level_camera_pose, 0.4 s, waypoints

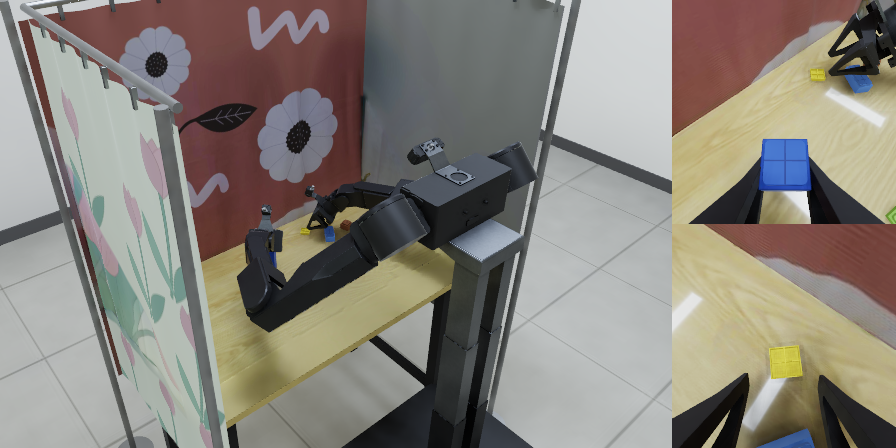R -82 1220 1793, -66 74 16, 23 -1 97, 54. L -203 1142 1583, 8 56 83, 100 0 -9, 31. Camera 1269, 0 56 83, 100 0 0
R479805698434574516523499597054 L449785646508556583600500491031

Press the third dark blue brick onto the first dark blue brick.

R478807699434573516524500597055 L449786646508556582600500491000
